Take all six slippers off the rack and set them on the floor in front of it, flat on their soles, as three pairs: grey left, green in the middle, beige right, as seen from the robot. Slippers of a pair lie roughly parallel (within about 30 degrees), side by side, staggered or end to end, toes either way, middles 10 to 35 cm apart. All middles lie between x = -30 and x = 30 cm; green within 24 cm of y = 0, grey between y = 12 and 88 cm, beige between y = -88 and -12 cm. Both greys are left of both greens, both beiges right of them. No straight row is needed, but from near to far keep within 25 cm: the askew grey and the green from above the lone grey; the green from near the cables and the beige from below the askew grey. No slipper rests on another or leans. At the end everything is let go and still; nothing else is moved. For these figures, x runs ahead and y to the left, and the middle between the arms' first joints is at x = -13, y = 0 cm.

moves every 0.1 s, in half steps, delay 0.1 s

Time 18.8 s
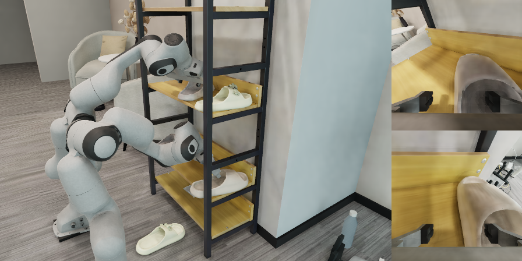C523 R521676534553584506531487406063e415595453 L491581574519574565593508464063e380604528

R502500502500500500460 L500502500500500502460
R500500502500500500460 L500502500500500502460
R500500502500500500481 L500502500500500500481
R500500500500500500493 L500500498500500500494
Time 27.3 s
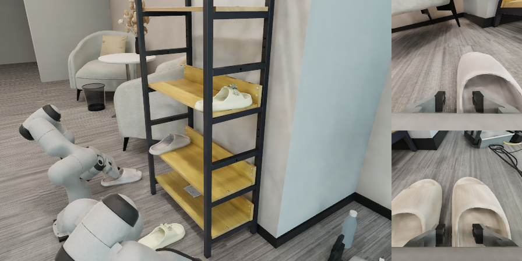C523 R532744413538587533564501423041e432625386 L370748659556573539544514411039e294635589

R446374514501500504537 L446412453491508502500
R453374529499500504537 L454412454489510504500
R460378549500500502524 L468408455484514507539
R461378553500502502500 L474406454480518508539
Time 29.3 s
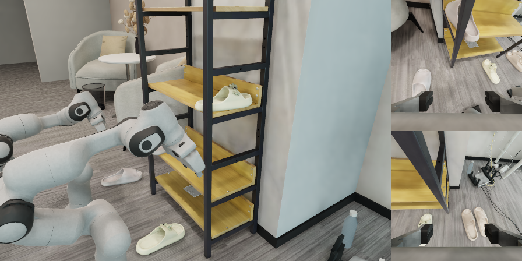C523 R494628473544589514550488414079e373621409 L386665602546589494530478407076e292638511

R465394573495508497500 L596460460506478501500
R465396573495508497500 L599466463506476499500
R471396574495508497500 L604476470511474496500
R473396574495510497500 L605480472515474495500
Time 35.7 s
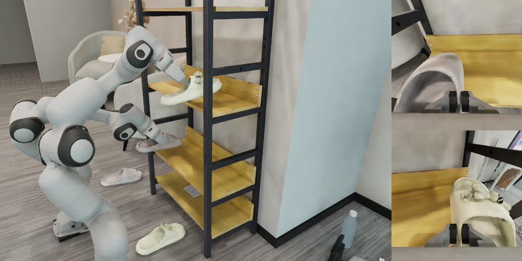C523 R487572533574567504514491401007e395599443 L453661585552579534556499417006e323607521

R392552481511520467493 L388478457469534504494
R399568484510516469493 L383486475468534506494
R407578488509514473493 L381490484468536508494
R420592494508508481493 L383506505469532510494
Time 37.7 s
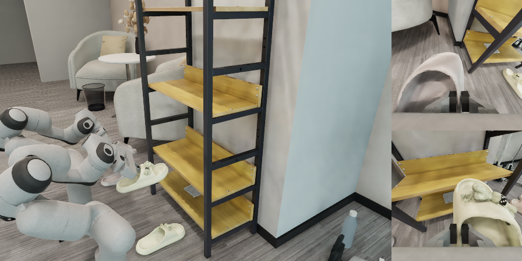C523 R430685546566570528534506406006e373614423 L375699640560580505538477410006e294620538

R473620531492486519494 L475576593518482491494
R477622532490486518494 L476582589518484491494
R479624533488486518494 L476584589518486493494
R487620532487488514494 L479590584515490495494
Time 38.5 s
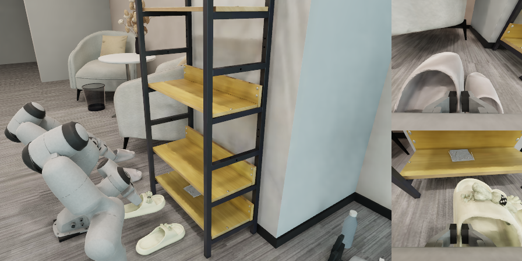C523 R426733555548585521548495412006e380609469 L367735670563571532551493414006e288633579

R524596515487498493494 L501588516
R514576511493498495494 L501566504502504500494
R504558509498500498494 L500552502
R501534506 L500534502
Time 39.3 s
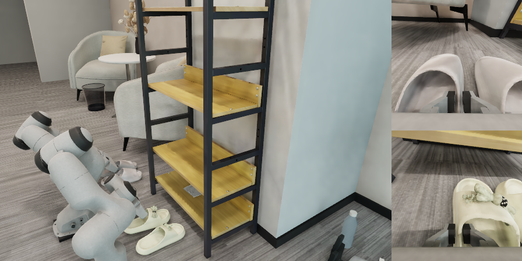C523 R431753556551584516548487413032e374623488 L367753672564570532549495413032e286647591

R499498506500500500508 L498502500500500502509
R499498504
R497498504
R497498504
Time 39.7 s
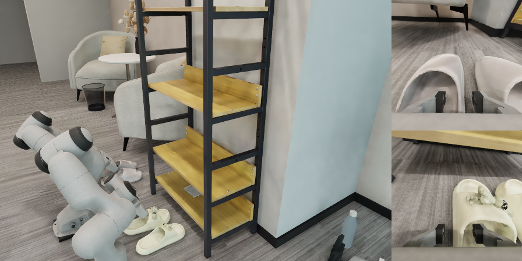C523 R431753556551584516548487413041e374623488 L367753672564570532549495413039e286646591

hold
hold
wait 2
R485480493 L484486491
R470462488 L465472483
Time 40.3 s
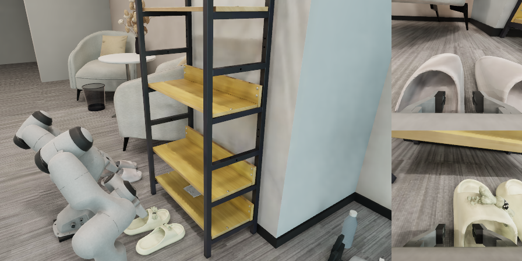C523 R430752556551584516548487413041e375620485 L366752672563571532549495413039e286644588

R455432481499500504500 L444440473498502502500
R453416478499502506500 L436422471497502504500
R474400487494502511537 L460404488494502511539
R493396493489502516537 L485400505491502516539
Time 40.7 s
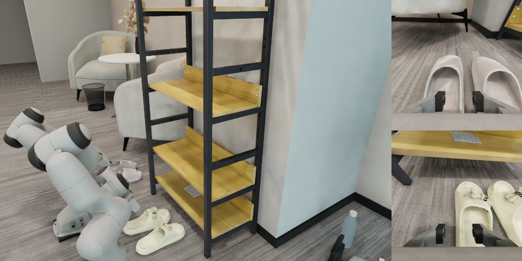C523 R420736553547587514548488413053e383609472 L355739668561573531550495413053e287633576

R510400502488502518525 L502400519488502518526
R508406502490502518500 L498406520488502518500
R502426502494502511500 L488432510491502513500
R498436500494502509500e486494446 L491452504495500507500
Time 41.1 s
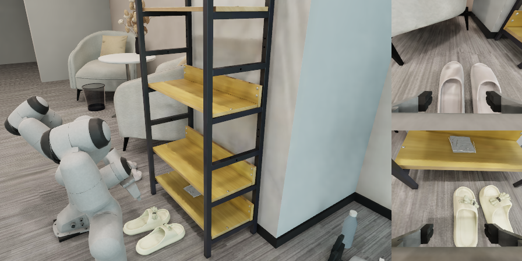C523 R422719554537593507548488413078e399599461 L355720672551583524549496413076e297618570

R502464498497500505500 L498478502
R504492499 L500492500
R502504498
hold
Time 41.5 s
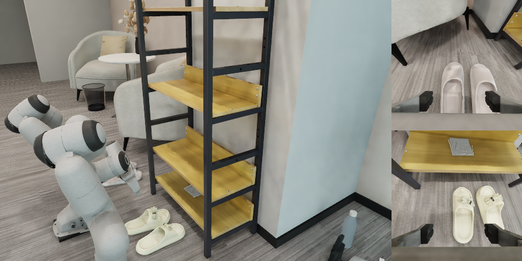C523 R422715553534594505549487414078e398598455 L355718672550583524549495413076e300615567

R501498504
R502498502
hold
hold
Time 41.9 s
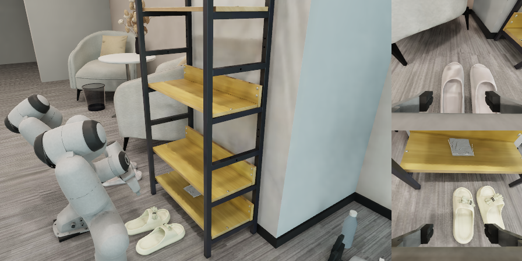C523 R422715553535594506548487413078e398598456 L355718672550583524549495413076e299615567

hold
hold
hold
hold
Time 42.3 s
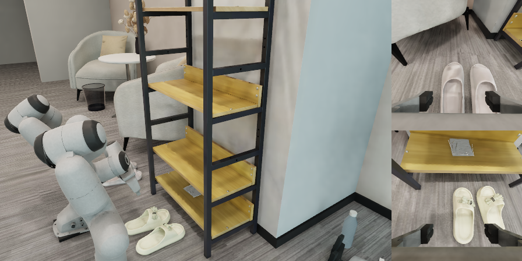C523 R422715553535594506548488413078e398598456 L355717672550583524549495413076e299615567

hold
hold
hold
hold
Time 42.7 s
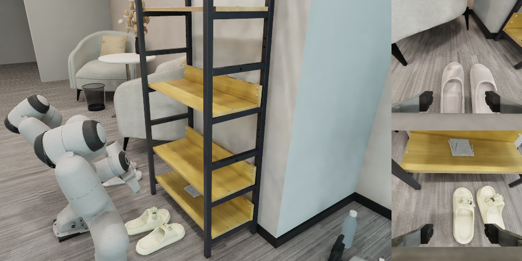C523 R422715553535594506548488413078e398598456 L354717672550583524549495413076e299615567

hold
hold
hold
hold
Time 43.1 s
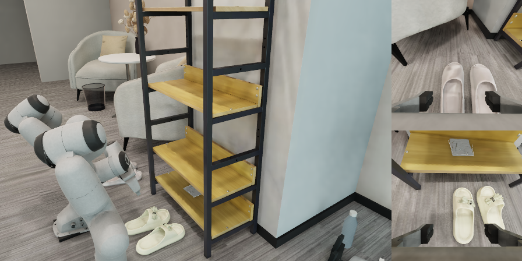C523 R422715553535594506548488413078e398598456 L354717672550583524549495413076e299615567

done
